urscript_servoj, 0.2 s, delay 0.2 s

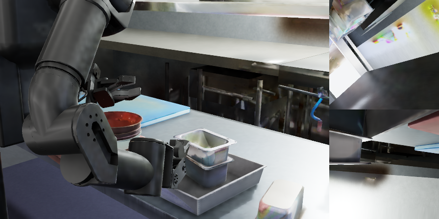R joints 42 -21 2 -108 87 -11 -30, 300 -194 115, 91 41 2, -6 9 99, 1. L joints 30 18 -13 -120 60 17 -34, 316 25 243, 58 -78 25, -58 -18 79, 45. Camera -495 -894 533, 69 67 -29, 70 -72 0
servoj([0.7342, -0.3706, 0.0387, -1.8785, 1.5126, -0.1841, -0.5284]) # right
rq_move(253) # right
servoj([0.5156, 0.3155, -0.2307, -2.1012, 1.0524, 0.2934, -0.5970]) # left
rq_move(148) # left

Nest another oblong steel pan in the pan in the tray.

servoj([0.7273, -0.3727, 0.0469, -1.8677, 1.5108, -0.1821, -0.5318]) # right
rq_move(255) # right
rq_move(146) # left
